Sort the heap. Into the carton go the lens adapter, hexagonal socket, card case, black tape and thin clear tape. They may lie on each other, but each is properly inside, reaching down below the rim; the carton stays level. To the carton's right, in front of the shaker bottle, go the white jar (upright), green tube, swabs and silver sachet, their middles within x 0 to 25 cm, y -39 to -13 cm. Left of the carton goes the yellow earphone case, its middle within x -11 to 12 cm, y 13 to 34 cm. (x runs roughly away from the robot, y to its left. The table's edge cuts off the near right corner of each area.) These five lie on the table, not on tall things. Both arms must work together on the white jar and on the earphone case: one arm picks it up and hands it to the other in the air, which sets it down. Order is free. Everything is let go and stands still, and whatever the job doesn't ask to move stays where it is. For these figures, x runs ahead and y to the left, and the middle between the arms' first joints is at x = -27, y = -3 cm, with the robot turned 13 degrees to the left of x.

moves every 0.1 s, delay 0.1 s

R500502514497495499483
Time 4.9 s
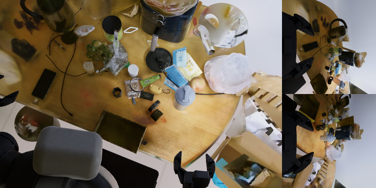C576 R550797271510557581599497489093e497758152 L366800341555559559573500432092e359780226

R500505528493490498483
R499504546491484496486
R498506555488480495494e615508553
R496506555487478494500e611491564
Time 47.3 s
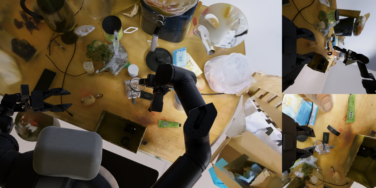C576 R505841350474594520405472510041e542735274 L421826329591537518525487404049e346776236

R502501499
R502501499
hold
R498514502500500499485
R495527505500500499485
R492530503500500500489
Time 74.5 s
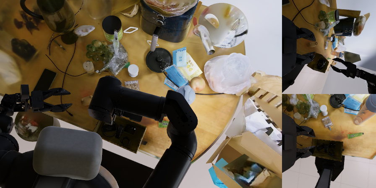C576 R469818311496600504469503405039e530730283 L421826329591537518525487404049e346776236

R521492537502529503500e511477497
R527501537503529501500
R526515531502528501500
R523523530502528502500
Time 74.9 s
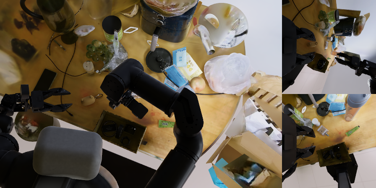C576 R476816326494599510432503426039e533725282 L421826329591537518525487404049e346776236

R521532527501528502500e503516496
R522538526501528502500e500521496
R520540524501528502500
R517540521500528503500
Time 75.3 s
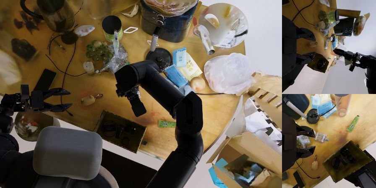C576 R483828339495599516408502460039e534732280 L421826329591537518525487404049e346776236

R512537515500519502500
R506535510500509500500
R501520504500503500500
R500507500
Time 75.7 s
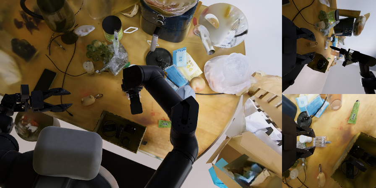C576 R488842345497598518401500483039e532740279 L421826329591537518525487404049e346776236

hold
hold
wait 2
R500507501500500500540
R500513501500500500540
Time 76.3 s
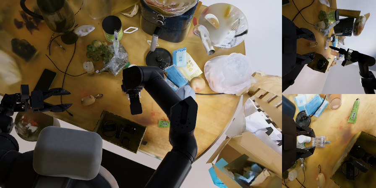C576 R488843346497598518401500483044e530741280 L421826329591537518525487404049e346776236

R499520501499500500540
R498524502499500500522
R499523502500500500510
R499520501
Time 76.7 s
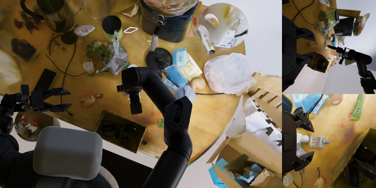C576 R487850347497598518401500483088e526744281 L421826329591537518525487404049e346776236

R500516500
R499514500
R500510500
R500507500
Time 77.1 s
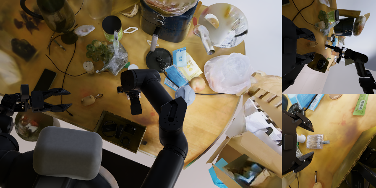C576 R487856348497598518401499484089e523746281 L421826329591537518525487404049e346776236

R499504500
R499502499
hold
hold
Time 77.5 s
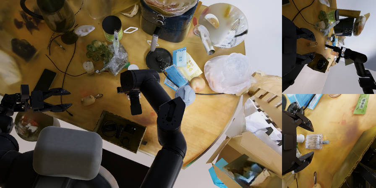C576 R487858348497598518401500484089e522747281 L421826329591537518525487404049e346776236

hold
R500501500499500499460
R500501500499500499460
R499500500500500500460
R500500500500500500460
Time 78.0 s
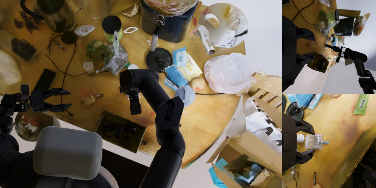C576 R487858348497598517401500483063e521747281 L421826329591537518525487404049e346776236

R500500499500500500460
R500500499500500500460
R500500500500500500460
R500490500
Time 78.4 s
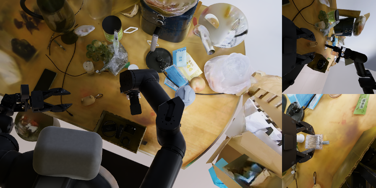C576 R487858348497598517401500483061e522747281 L421826329591537518525487404049e346776236

R501480499
R505466498
R510458496
R512465495
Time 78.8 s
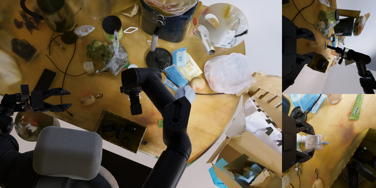C576 R489849346498599516401500484061e527744280 L421826329591537518525487404049e346776236

R511474495
R505487496
R501494501
R499498502
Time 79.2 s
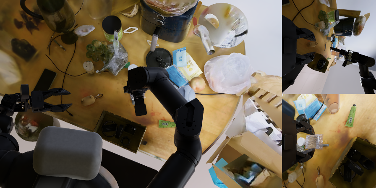C576 R493841344498599517401500484061e536740277 L421826329591537518525487404049e346776236

R499498502
R499498502
R499498502
R499499501
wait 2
R509499488500496500490
R518498475500492500490
R531499461500489500490
R535499453500486500490
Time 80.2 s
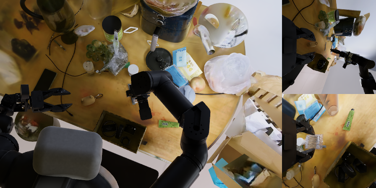C576 R497840338495598517403500476061e542738273 L421826329591537518525487404049e346776236

R541500449499485499490
R541499451499484500490
R544500454500484500490e534494454
R546500456500485500490e530494451
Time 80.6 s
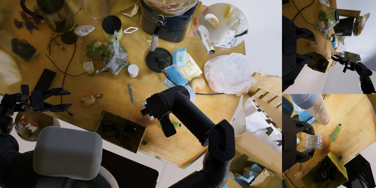C576 R514840318492598516411500454061e558734257 L421826329591537518525487404049e346776236

R547502460499487500490
R550503464499487500490
R554504469500487500490
R556505472500486499490
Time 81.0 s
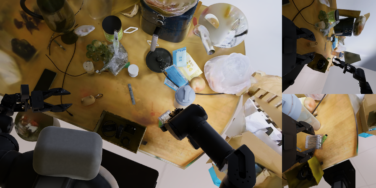C576 R534840304488598514423500436061e569730238 L421826329591537518525487404049e346776236

R554509474499486499490
R551512475498487499490
R539521480499491499490
R527528486499493499490e499512493
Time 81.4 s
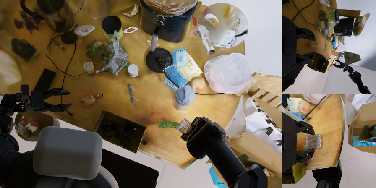C576 R554844296486598512438501421061e572727225 L421826329591537518525487404049e346776236

R512528490498496500490
R505524494
R500518499
R501515498
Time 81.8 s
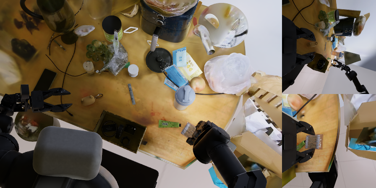C576 R559853294486598510443500418061e572731225 L421826329591537518525487404049e346776236

R501511498
R501509497
R501505498
R501502498
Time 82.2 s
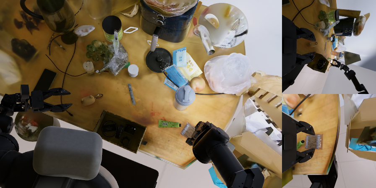C576 R559857294486598510443500418061e571732226 L421826329591537518525487404049e346776236

R501501499
R501501498
R501502498
R501501498
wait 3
R500501500500500500519
R500501500500500500519
